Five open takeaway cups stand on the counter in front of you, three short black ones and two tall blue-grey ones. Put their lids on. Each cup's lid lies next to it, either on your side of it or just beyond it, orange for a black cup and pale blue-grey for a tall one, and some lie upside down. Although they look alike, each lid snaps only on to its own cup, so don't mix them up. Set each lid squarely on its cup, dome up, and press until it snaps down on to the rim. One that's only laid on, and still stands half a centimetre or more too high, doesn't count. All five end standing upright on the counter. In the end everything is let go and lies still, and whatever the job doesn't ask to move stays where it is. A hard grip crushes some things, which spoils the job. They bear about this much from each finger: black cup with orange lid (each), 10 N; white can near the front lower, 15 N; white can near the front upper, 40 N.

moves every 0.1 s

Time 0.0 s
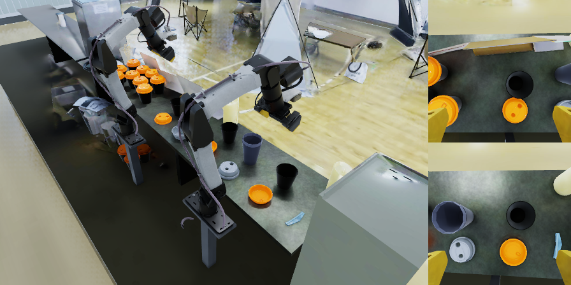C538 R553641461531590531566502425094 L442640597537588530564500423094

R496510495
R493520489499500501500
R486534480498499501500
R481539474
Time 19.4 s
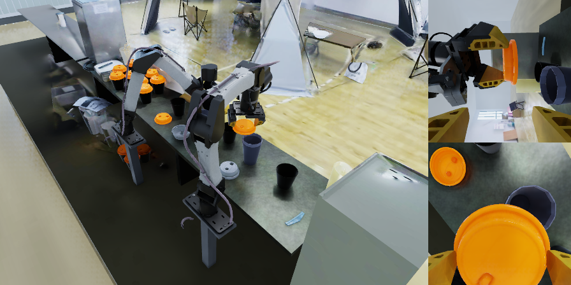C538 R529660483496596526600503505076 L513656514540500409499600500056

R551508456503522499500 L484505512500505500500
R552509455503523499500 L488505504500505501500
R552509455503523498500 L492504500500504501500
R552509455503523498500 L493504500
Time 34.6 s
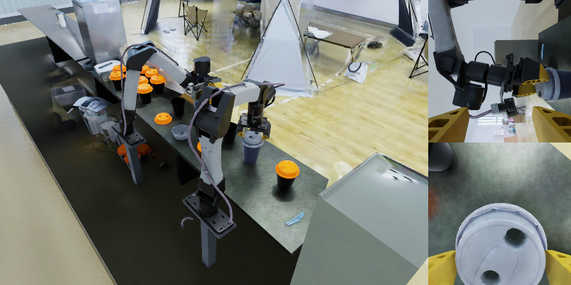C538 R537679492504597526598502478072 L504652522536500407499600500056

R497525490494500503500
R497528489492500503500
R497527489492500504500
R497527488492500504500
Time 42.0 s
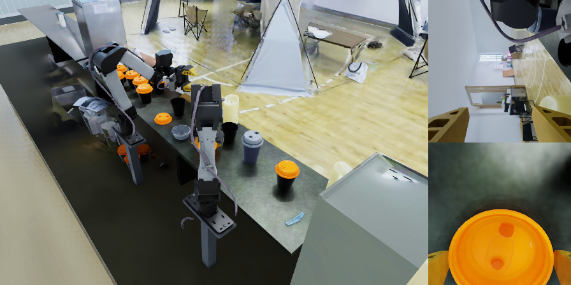C538 R490707514503597526599500486088 L479651558580500440500600499056

R497508495497499500500
R498508495497499500500
R498508495497499500500
R498508495497499500500
R498508495497499500500
R498508495
R498508495
R498508495
R498508495
R498508495
R498508495
R499508495
R499495495497498500500 L499502492500504500495
R499483495497497500500 L499504484500508500495
R501463500499490500500 L498508470500514501495
R503445508503484501500 L496511456499519501500
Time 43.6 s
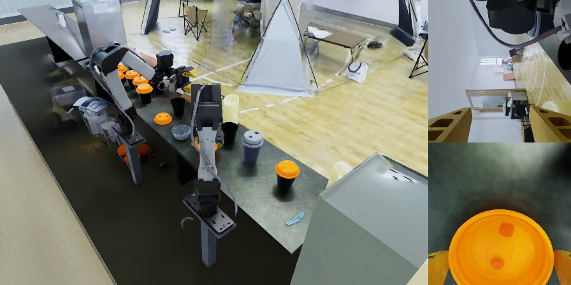C538 R490704510503599516600499492088 L479652554577499436501600501050

R504422517507476502500 L496512449499521501500
R506407518509470502500 L497515448498521503500
R506400519511467503500 L501514457498515504500
R505401517512465503500 L504510466498510503500
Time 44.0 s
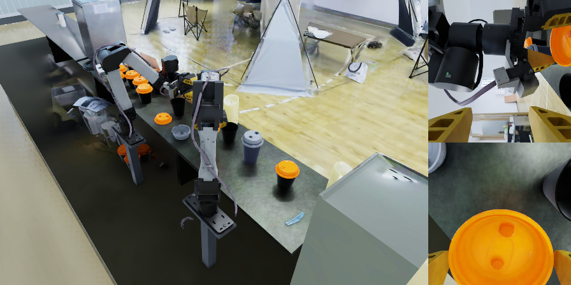C538 R493678513496599515598502518088 L480654540563499423501600500050

R504415514511468502500 L503506479499505502500
R503433512508471502500 L502505489
R501456509505478502500 L501503495
R500468507505483502500 L500503496
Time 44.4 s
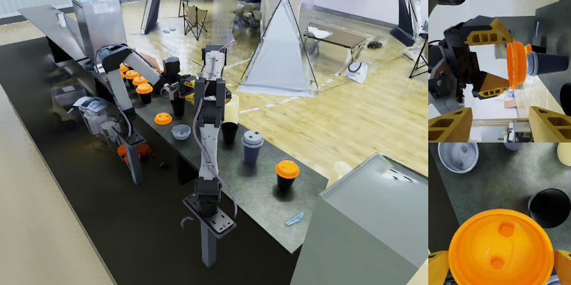C538 R495658517489598517590502543088 L481655537561499421501600500050

R499479504504490501500 L500503496
R499485502504494501500 L500503496
R499490501503497501500 L500502496
R499492499503499502500 L500502497
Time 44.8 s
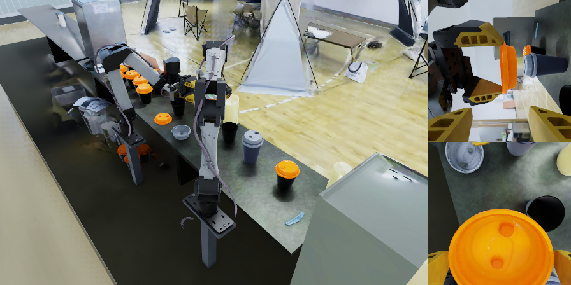C538 R495656518488598517587502550088 L481655536561500421500600499050

R499492499503500502500 L499501499
R499492499503500502500
R500492499
R500492499
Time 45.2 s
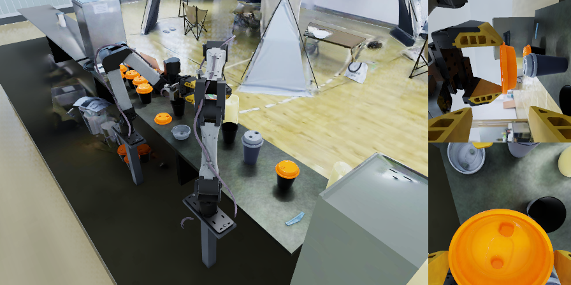C538 R494656518487598518587503550088 L481655536561500421500600499050

R500492499
R500493499
R500494499
R500494499
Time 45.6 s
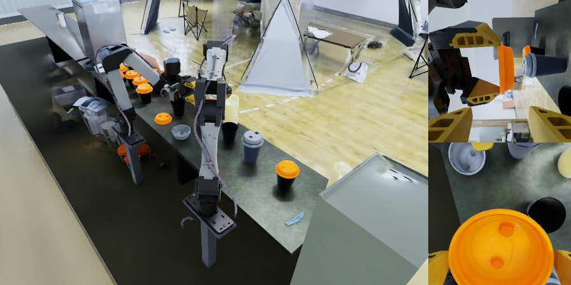C538 R494655518486597518587503550088 L481656536561500421499600499050

R500495499
R500497499
hold
hold
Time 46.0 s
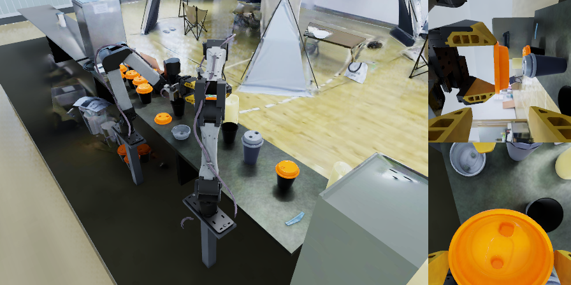C538 R494654517486597520587502550088 L481656536561500421499600499050

hold
hold
L507499491
L514499483
L522499474500499499495
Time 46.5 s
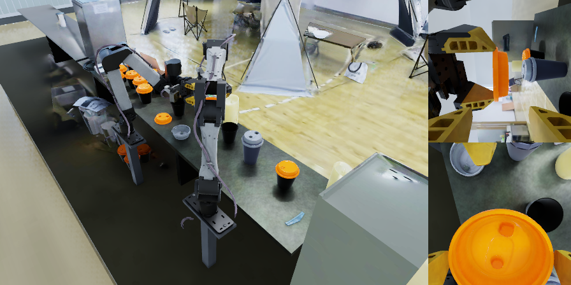C538 R494654517486597520587502550088 L482656531559500419498600499049

L528498474501498499495
L531498478501497499495
L531496481501496498495
L528497484501496498495
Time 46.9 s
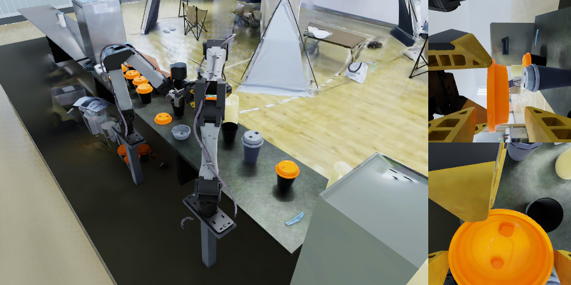C538 R494654517486597520587502550088 L488657522559501419497600499041

L525497486501496498495
L520496493501497497495
L515496497500497498495
L511496500500498498495
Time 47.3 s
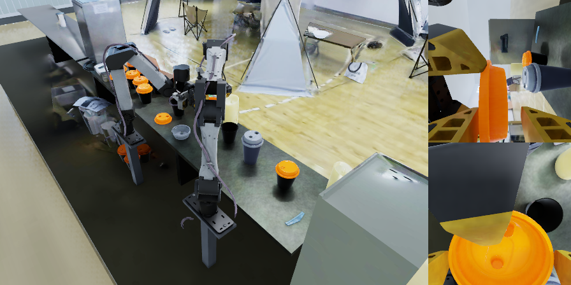C538 R494654518486597520587502550088 L491658520561501420497600500034

L509494499500499498495
L508494499500500498495
L508494499500500498495
L506496499500500498495
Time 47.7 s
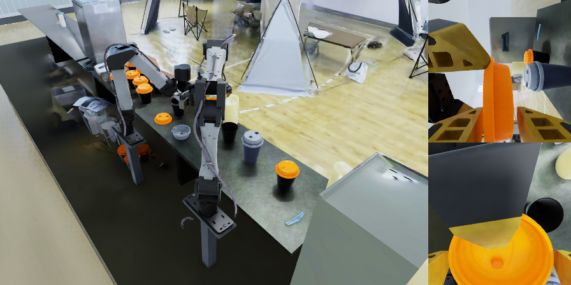C538 R494654517486597520587502550088 L493657520561501421499600500027

L503497500500500499495
L502499500500500500495
L501498500500500500495
L501498500500500500495
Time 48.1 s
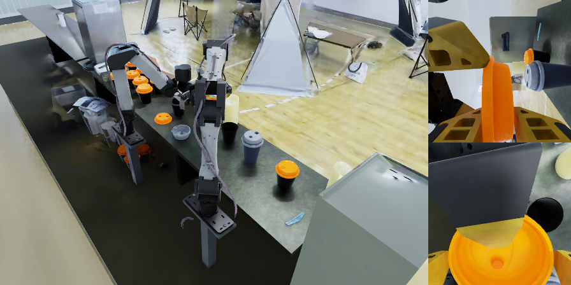C538 R494654517486597520587502550088 L493657519561501421498600500021

L500497500500500499495
L500497500500500499495
L500497500500500499495
L500497500500500499495
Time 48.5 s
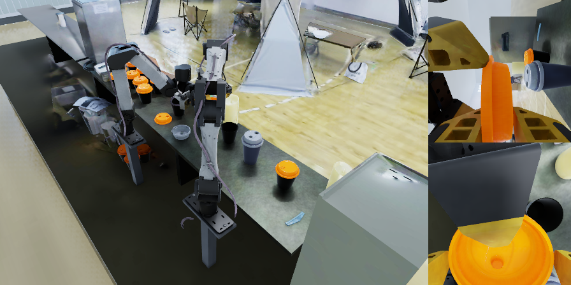C538 R494654517486597520587502550088 L493657519561501421498600500019

L500497500500500499508
L500497500
L500497500
R500500500499500500514 L500497500
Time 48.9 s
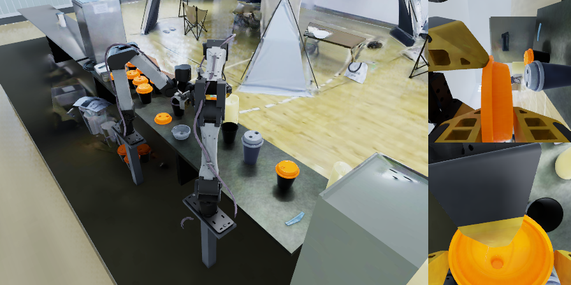C538 R494654517487597520587502550089 L494657519561501421498600500020

R500500500499500500506 L500497500
hold
L498504500
L498505500
L498505500
R504496496501500500500 L498505500
R508494490502500501500 L498505500
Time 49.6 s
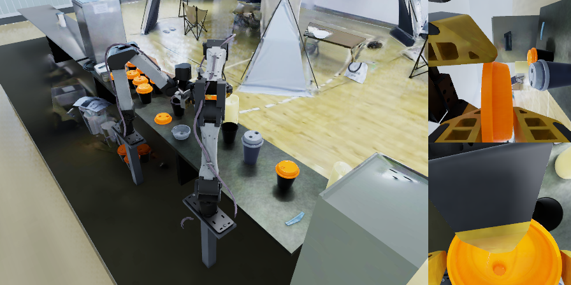C538 R495654517487597520587502550093 L494655520561500421500600500020

R513489481503500502500 L498505500
R515485472504500502500 L498505500
R511482473505499502500 L498504500493500511500
R508484477505499501500 L498503499485501520500
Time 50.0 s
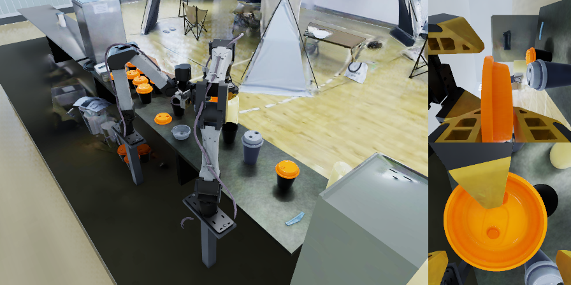C538 R500650511486596523588502548093 L494656520562500421496600497020

R502492485503498502500 L498501499474501534500
R499498491 L498501500465501546500
R498499494 L499501500458501555500
R498499494 L499501500453501561500
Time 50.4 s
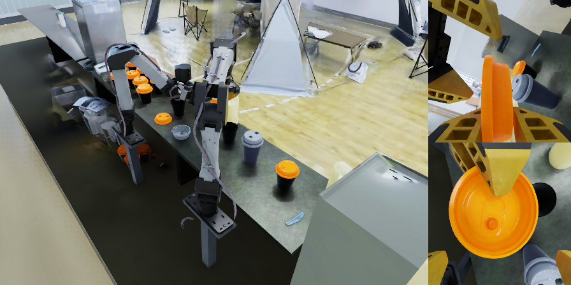C538 R501649509485596524587502549093 L494656520562500421457584466020

R498499494 L498501499450501565500
R498499494 L499501500448501567500
R499498495 L499501500448501568500
R499497497 L499501500447501568500
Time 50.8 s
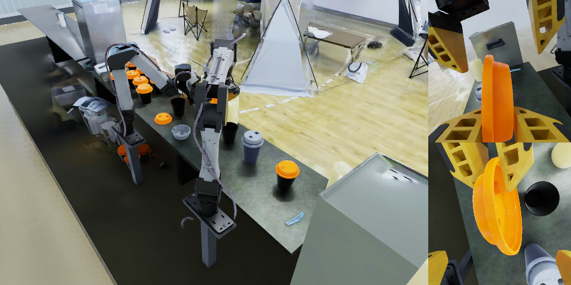C538 R500649508484596524587502550093 L494656520562500422423518439020

R500498498 L499500500447501568500
L499501500447501569500
L499501500448501568500
L499501500449501567500
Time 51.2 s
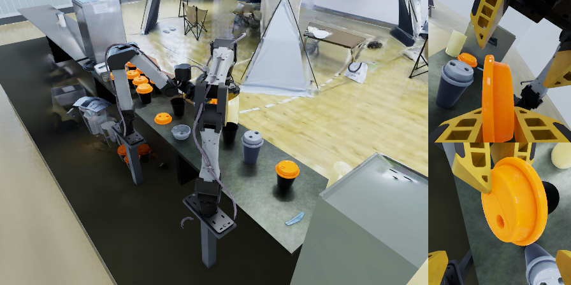C538 R500649508483596524587502550093 L495656520562500422438439451020

R499502502 L499501500452501563500
R498504503 L499501500455501559500
R497506505 L500501500462501549500
R497507508 L500501500469501541500
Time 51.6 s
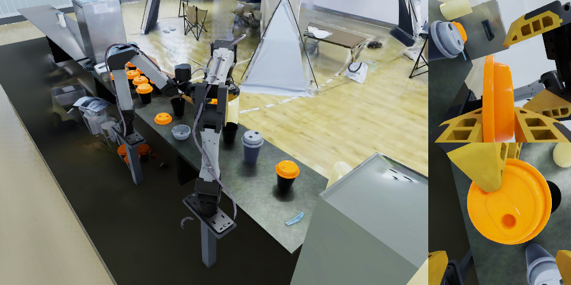C538 R500650508483596524587503550093 L495656520562501422483402486020

R498504507 L500502500480501527500
R498502505 L500501500488500516500
R498501504 L500501500494500508500
R498501504 L500502500497500504500
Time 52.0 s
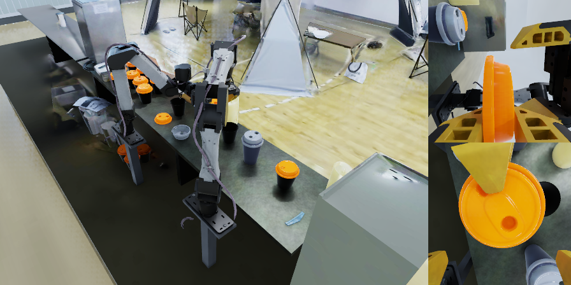C538 R500651508483596524587503550093 L495656520562501422501400499020

R498502504
R498502504
R498502503
R498502502
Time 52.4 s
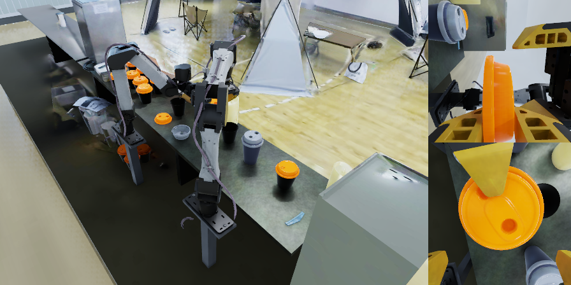C538 R500651509483595525587502550093 L495656520562501422502400501020

R499502502
R500502501
R501502501
hold
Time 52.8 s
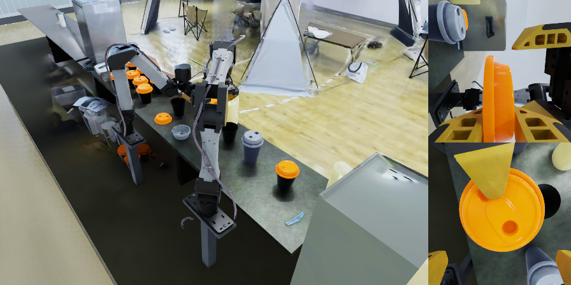C538 R500651509483595525587502549093 L495656520562501422502400501020

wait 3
R497502507
R493503514
R491505519
R491504522
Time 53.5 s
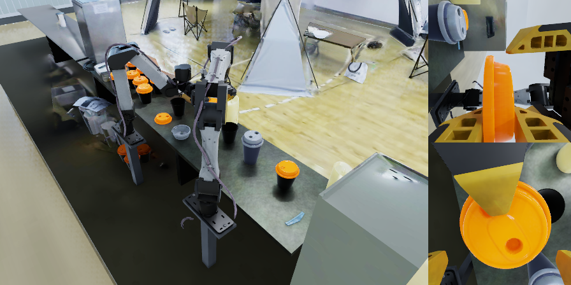C538 R497653513483596522587504550093 L495656520562501422502400500020

R493503519502501499495
R495503515502501499495
R498501510501501499495
R500499506501501499495
